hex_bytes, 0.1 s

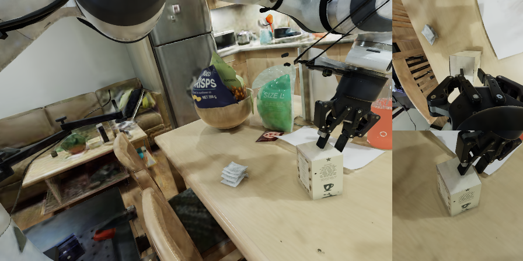R 243 301 461, -43 90 -2, 90 43 3, 40. Camera 416, -9 39 92, 97 23 0

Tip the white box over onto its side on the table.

7FD7DE80A7E98037FF8B2
